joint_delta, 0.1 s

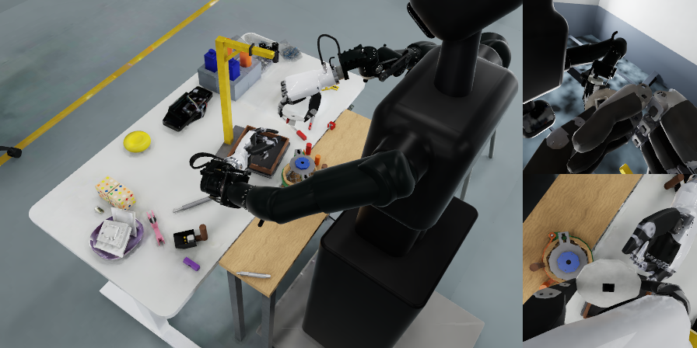R joints 48 -17 39 112 -114 37 -30, 361 24 272, -1 40 -92, 74 62 26, 63, tips -14 104 193, -14 190 200, -26 128 150, -48 134 143, -69 139 137. L joints -51 18 -18 -34 52 -54 -36, 380 65 220, -43 -81 39, 76 -57 -33, 27, tips 57 131 192, 60 181 201, 60 135 146, 80 139 136, 101 145 128. Camera -145 775 1143, 40 -48 -78, -77 -64 0

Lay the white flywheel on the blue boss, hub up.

R466535575499575546457456t500500500 L500500500500500500500506t500501500i500499500
